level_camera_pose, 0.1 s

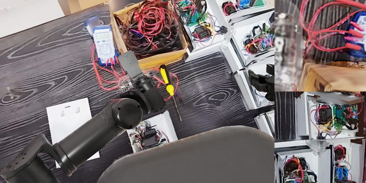R 352 718 234, -19 75 63, 96 0 29, 49. L -4 885 224, -17 94 29, 86 0 50, 83. Camera 939, 0 97 24, 100 0 0
R588679309481575563596500529049 L499721306483594529586500550083

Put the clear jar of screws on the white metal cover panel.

R588679309481575563596500529050 L498720305483594529587500550068
